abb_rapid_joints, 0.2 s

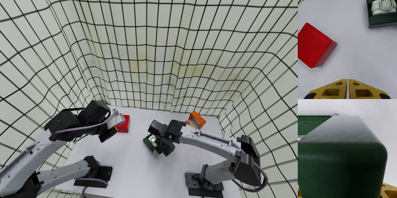R joints 63 85 66 -67 2 111, 129 -72 116, 7 6 -100, -74 -66 -9, 40. L joints -40 53 72 -78 1 14, 150 181 258, 39 -34 -85, -79 -61 -12, 0. Camera -110 7 793, 66 3 -75, 6 -100 2
T_ROB_R: MoveAbsJ [62.6,85.4,66.5,-66.5,2.3,110.9], vmax, fine, tool0;
T_ROB_R: g_MoveTo 40.3;
T_ROB_L: MoveAbsJ [-40.3,53.2,72.4,-78.1,0.9,14.0], vmax, fine, tool0;
T_ROB_L: g_MoveTo 0.0;

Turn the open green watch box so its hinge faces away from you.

T_ROB_R: MoveAbsJ [62.7,85.1,66.8,-66.7,2.6,111.0], vmax, fine, tool0;
T_ROB_R: g_MoveTo 34.5;
